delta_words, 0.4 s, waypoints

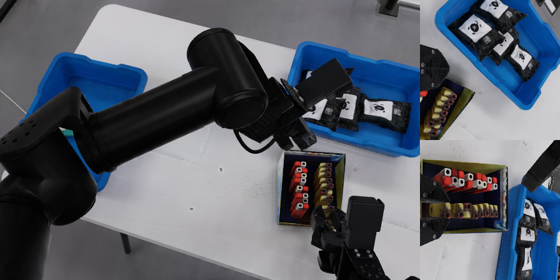R 233 799 225, 5 70 71, 100 1 -8, 23. L 196 735 363, 49 85 21, 40 0 -92, 0. Camera 874, 0 90 44, 100 0 0

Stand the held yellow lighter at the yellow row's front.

R right 1 down 5 away 9 tipaway 0 close 11 L right 0 tipaway 0
